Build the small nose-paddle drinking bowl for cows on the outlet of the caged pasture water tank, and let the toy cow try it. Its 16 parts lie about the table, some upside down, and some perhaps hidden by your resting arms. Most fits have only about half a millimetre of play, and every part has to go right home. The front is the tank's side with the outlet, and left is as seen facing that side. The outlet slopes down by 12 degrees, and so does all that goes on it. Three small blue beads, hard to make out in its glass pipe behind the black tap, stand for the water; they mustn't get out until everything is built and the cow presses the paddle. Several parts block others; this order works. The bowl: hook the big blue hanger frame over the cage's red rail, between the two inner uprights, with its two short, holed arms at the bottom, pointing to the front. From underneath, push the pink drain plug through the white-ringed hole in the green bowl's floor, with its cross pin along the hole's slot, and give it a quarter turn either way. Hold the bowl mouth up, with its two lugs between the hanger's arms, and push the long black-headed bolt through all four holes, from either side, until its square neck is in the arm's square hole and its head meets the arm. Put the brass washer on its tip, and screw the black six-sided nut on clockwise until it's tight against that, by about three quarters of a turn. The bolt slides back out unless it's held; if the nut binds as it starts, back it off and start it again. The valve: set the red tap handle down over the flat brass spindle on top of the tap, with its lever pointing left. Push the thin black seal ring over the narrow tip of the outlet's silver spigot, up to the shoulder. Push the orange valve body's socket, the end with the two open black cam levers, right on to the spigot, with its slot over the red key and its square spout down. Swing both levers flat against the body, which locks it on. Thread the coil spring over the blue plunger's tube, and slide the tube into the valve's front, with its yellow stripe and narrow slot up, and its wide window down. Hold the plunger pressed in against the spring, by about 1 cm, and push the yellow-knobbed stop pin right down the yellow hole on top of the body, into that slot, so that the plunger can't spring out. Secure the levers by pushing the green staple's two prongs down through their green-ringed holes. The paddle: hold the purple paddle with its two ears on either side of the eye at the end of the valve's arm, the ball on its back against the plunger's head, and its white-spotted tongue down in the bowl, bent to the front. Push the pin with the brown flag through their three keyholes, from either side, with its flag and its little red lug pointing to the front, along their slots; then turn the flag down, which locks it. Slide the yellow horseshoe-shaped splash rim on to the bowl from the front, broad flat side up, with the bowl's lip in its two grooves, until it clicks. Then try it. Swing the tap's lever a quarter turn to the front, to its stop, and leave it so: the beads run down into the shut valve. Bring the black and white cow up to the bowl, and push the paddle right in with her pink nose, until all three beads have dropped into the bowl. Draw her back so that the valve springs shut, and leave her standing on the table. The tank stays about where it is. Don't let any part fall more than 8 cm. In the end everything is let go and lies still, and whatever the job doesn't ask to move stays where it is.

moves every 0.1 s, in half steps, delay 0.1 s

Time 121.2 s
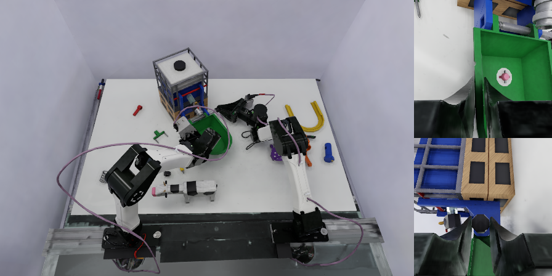C559 R522730433421496561499600505022 L495729390477552582580462546010

R487502495 L506500501
R489502494 L506502501
R489502496 L506500501
R489502496 L504500501
R489502496 L504500501
R489502496 L504502501
R489502496 L504500501
R489502496 L504500501
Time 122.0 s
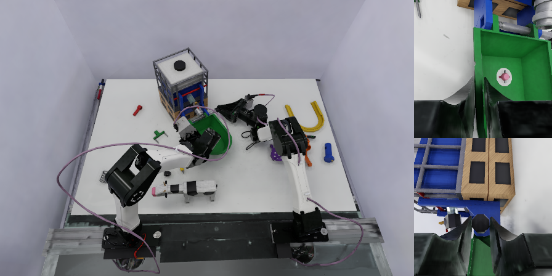C559 R522731433421496561499600504022 L495729390476551582580462546010

R489500496 L504500501
R491500496 L504500501
R491500496 L504500501
R491500496 L504500501
R491500496 L504500501
R491500496 L504500501
R491500496 L504500501
R491500496 L504500501
R491500496 L504500501
R491500496
R503500503 L505500503
R514500509 L507502505501500496491
R514500509 L507502505
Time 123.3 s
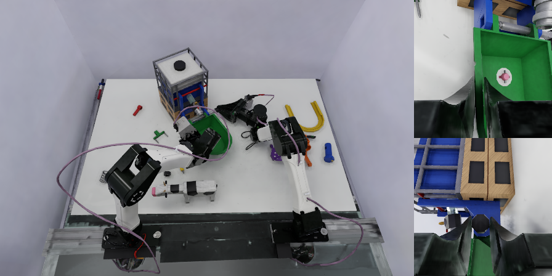C559 R522731433420497560498600503022 L495729390477552582580462547010

R516500509 L505500505
R525502513 L501502504
R523502511494504491490 L500504502
R519502510489504486490 L502504502
R519500510501502496490 L499504504
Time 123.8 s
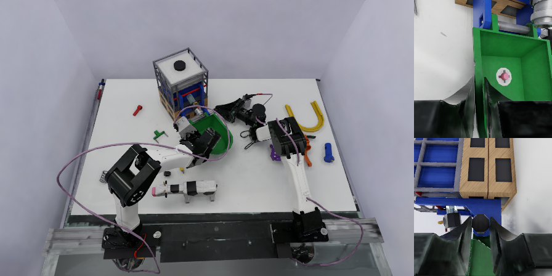C559 R520731432419497558499600503022 L496729390478552582579460546010

R518498508516500507490 L497504507
R518500508502504502490 L498502509
R516502509486506493490 L496500509
R516500507495508497490 L499498506
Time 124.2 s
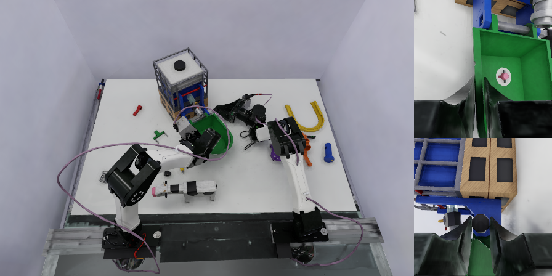C559 R520731432418495557497600505022 L496729390478552582579460547010

R516498507509510504490 L501498506502502500491
R515500505499508496490 L503496503
R515500505486504485490 L502496502
R516502507494504493490 L504498501
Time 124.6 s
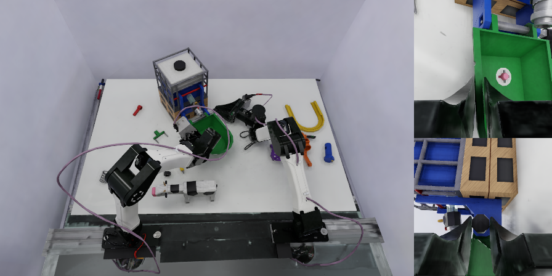C559 R520731432418495557497600505022 L496729390478552582579460547010

R515500505509502504490 L504500499
R513502505498506500490 L500502502
R511502504484508493490 L497504503500500502491
R511502502488506492490 L495502503
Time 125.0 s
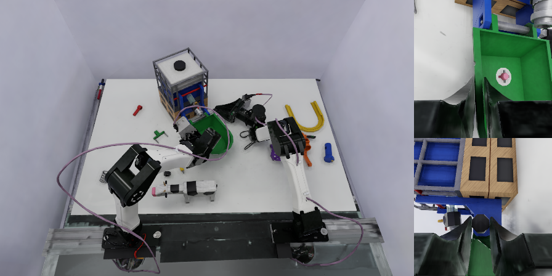C559 R520731432418495557497600505022 L496729390478552582579459547010

R508502500495506497490 L491502504
R509500502 L493502504
R509500502 L493502504
R509500502 L493502504
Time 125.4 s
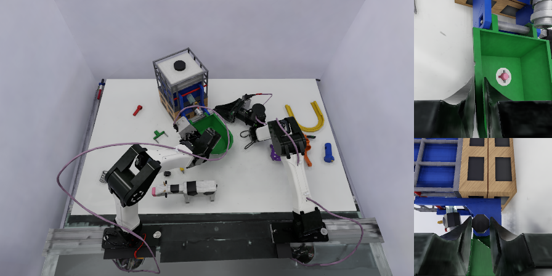C559 R520731432418497558498600503022 L496729390478552582579459547010

R511500502 L493502504
R509500502 L493502504
R509500502 L496502501
R509500502
R509500502
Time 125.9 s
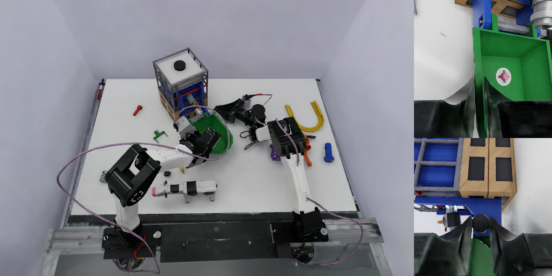C559 R520731432419496559498600504022 L496729390478552582579460546010

R509500504
R511500504
R511500506
R511500506
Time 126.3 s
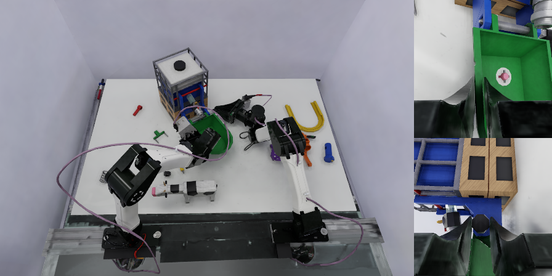C559 R519731432419496559498600504022 L496729390478552583579460546010

R509500504
R509500504
R509500504
R509500504
